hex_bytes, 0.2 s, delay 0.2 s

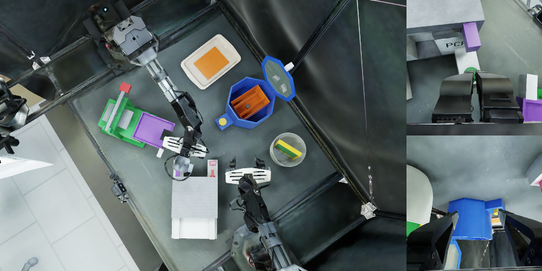R 168 1185 102, 5 82 57, -100 8 -3, 64. L -76 1210 94, -28 83 -48, -95 -18 23, 0. Camera 1283, 1 99 16, 100 -1 0

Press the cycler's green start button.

8008008008008008000007E57F7837800800800FFF
